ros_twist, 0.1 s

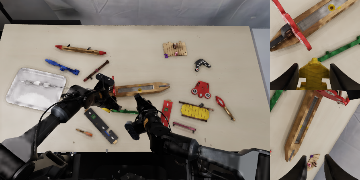R 215 -47 209, 69 14 -70, 56 50 66, 22. L 256 90 136, 24 -32 -91, -51 -85 16, 38. Camera 7 2 933, 34 -2 -94, 0 -100 2

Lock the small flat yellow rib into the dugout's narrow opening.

right_twist: {linear: {x: -0.038, y: 0.049, z: 0.006}, angular: {x: -0.06, y: -0.33, z: 0.31}}
right_gripper: {position: 0.022}
left_twist: {linear: {x: -0.004, y: -0.071, z: 0.029}, angular: {x: -0.41, y: 0.39, z: 0.44}}
left_gripper: {position: 0.000}
